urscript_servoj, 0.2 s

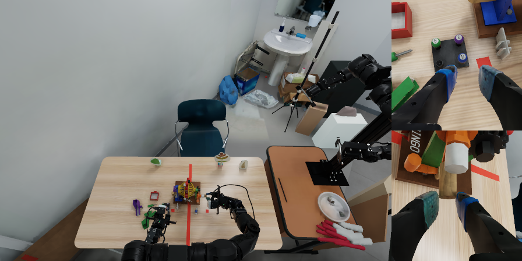R joints 37 41 -69 50 -12 10 41, 350 -128 97, 45 74 -50, 76 -4 64, 15. L joints 16 -23 22 93 -18 13 18, 273 122 63, 75 -14 -64, -18 -98 0, 22. Camera -68 -62 1273, 62 0 -78, -1 -100 -1
servoj([0.6439, 0.7106, -1.2091, 0.8661, -0.2105, 0.1706, 0.7212]) # right
rq_move(213) # right
servoj([0.2766, -0.3932, 0.3825, 1.6186, -0.3122, 0.2240, 0.3163]) # left
rq_move(194) # left

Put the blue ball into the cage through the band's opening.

rq_move(255) # right
servoj([0.2603, -0.3831, 0.3831, 1.5657, -0.3223, 0.2078, 0.2884]) # left
rq_move(191) # left
